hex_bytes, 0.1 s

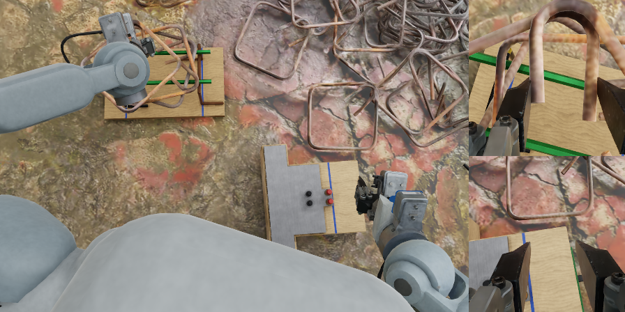R 280 908 119, 3 82 57, 100 0 -5, 34. L -230 966 448, -12 83 54, 96 -4 27, 46. Camera 1174, 0 98 18, 100 0 0

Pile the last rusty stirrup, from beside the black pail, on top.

800800800800800800A887DA8C58697E27F2845FC5
